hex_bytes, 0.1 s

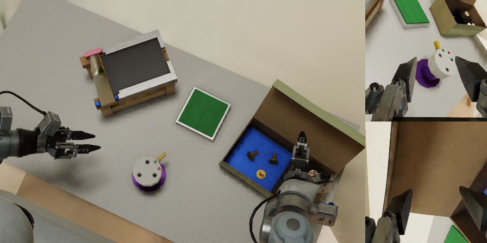R 296 1155 232, 26 57 78, -1 81 -59, 59. L -227 1168 238, 86 50 11, 42 -56 -72, 46. Camera 1380, 0 97 24, 100 0 0

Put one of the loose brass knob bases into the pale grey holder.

7BD8757F07297606CB7998008008008008008008C0
